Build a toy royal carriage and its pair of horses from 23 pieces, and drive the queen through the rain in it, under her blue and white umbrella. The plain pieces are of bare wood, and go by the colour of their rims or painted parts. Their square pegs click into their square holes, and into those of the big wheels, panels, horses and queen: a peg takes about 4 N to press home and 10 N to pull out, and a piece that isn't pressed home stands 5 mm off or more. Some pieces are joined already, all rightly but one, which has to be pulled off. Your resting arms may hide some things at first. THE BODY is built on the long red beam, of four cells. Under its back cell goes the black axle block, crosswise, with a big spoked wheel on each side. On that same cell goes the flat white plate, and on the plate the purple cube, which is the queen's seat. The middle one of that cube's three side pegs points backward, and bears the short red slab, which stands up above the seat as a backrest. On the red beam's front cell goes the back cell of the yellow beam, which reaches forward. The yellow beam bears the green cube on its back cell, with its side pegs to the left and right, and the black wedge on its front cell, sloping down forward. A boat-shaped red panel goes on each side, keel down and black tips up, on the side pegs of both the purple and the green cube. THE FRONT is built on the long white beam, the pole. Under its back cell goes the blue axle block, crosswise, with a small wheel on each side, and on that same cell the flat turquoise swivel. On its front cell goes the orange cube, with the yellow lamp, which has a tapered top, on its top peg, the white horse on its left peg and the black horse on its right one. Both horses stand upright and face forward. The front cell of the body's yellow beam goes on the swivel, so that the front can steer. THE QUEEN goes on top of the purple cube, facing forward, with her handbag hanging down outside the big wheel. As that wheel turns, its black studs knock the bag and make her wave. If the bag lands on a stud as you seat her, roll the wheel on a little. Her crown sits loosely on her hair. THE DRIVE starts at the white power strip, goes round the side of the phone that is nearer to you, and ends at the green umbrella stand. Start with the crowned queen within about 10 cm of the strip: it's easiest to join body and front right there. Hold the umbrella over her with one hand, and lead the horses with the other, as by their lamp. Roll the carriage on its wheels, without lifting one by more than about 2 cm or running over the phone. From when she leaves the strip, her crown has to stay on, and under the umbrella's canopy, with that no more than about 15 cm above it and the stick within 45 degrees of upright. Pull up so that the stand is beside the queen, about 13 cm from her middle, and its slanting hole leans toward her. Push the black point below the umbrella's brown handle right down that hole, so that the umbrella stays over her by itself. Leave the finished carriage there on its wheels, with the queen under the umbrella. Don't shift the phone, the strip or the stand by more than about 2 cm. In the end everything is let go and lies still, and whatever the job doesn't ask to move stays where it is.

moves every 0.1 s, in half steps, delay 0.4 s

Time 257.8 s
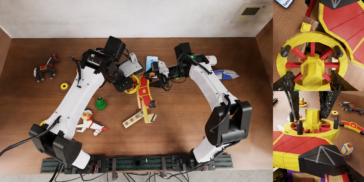C567 R513661333408539492487489598047 L496659327537592515552492415044

R501504498 L503486505
R501504498 L503486505
R498504499 L503486505
R498504499 L503486505
R499504498 L503486505
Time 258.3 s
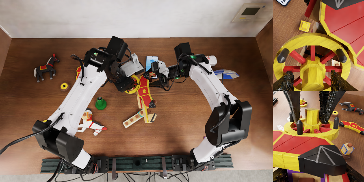C567 R513661333408539492487489598047 L496661327536593512552491415044

R499504498 L501490502
R501504498 L502496501
R501504498
R501504498
R498504499
R498504499
R499504498 L500498500500500500460
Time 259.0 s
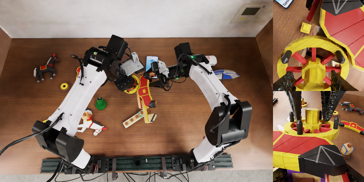C567 R513661333408539492487489598047 L497659328536592514552492415044

R501504498 L500498500500502500460
R501504498 L500498500500502500480
R499504498 L499498502500500500482
R498504499 L499500502500500500482
R499504498 L499500502500500500482
R501504498
R501504498
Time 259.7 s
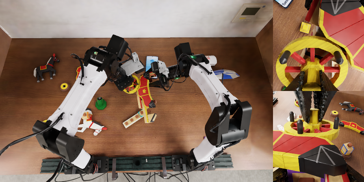C567 R513661333408539492487489598047 L497659327536592513552492415019

R499504498
R498504499
R499504498
R499504498
R499504498
R499504498
R499504498
R501504498
R501504498
R501504498
R501504498
R499498498497500503490
R497490497500498506490 L502502501
R495486496500498508490 L502504501
R493482494499496510490 L502504501
R492478493499496512490 L504506501
R490472493500496515490 L504508501
R490468493499496516490 L504508501498500499490
R488464490499494518490 L504510501
R488466490499494518490 L505510504
R488466490499494518490 L503510503
R488464490501494519490 L504510501
R488464492501494519490 L503510503
R490470493499496516490 L504508501
R492476493500496513490 L502506501
R493480494499496512490 L502506501
R493482494499498510490 L502506501
R495484496502498509490 L502504501
R495484496500498508490 L502504501
R493484496500498508490
R493484496500498508490
R495484496500498508490
R493482496500496508490
R493482496500496508490
